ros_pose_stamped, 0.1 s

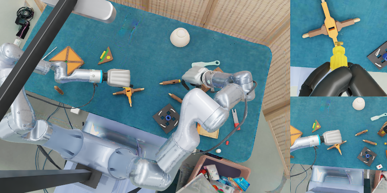R 372 -275 288, -54 -7 -84, 45 82 -36, 33, tips -22 89 120, -41 115 146, -39 76 93, -50 75 74, -64 75 60. L 339 27 153, -11 -21 -97, 27 -95 17, 26, tips 11 95 120, 34 113 148, 30 72 85, 43 79 70, 57 75 56. Camera 7 -193 1224, 28 10 -95, 34 -94 0
right_pose: {position: {x: 0.3715, y: -0.2753, z: 0.2880}, orientation: {x: -0.279, y: -0.918, z: 0.117, w: 0.257}}
right_gripper: {position: 0.0334}
right_thumb: {thumb_x: -0.0219, thumb_y: 0.0889, thumb_z: 0.1196}
right_index: {index_x: -0.0413, index_y: 0.1152, index_z: 0.1459}
right_middle: {middle_x: -0.0390, middle_y: 0.0758, middle_z: 0.0925}
right_ring: {ring_x: -0.0504, ring_y: 0.0753, ring_z: 0.0737}
right_little: {little_x: -0.0641, little_y: 0.0749, little_z: 0.0596}
left_pose: {position: {x: 0.3390, y: 0.0271, z: 0.1533}, orientation: {x: 0.984, y: 0.130, z: -0.066, w: 0.097}}
left_gripper: {position: 0.0258}
left_thumb: {thumb_x: 0.0108, thumb_y: 0.0945, thumb_z: 0.1199}
left_index: {index_x: 0.0338, index_y: 0.1134, index_z: 0.1480}
left_middle: {middle_x: 0.0297, middle_y: 0.0716, middle_z: 0.0852}
left_ring: {ring_x: 0.0426, ring_y: 0.0785, ring_z: 0.0698}
left_little: {little_x: 0.0565, little_y: 0.0749, little_z: 0.0563}

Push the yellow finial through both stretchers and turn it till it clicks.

right_pose: {position: {x: 0.3780, y: -0.3056, z: 0.2894}, orientation: {x: -0.300, y: -0.912, z: 0.120, w: 0.252}}
right_gripper: {position: 0.0387}
right_thumb: {thumb_x: -0.0216, thumb_y: 0.0894, thumb_z: 0.1187}
right_index: {index_x: -0.0413, index_y: 0.1150, index_z: 0.1458}
left_pose: {position: {x: 0.3436, y: 0.0269, z: 0.1468}, orientation: {x: 0.980, y: 0.151, z: -0.093, w: 0.091}}
left_gripper: {position: 0.0000}
left_thumb: {thumb_x: 0.0109, thumb_y: 0.0945, thumb_z: 0.1201}
left_index: {index_x: 0.0338, index_y: 0.1133, index_z: 0.1480}
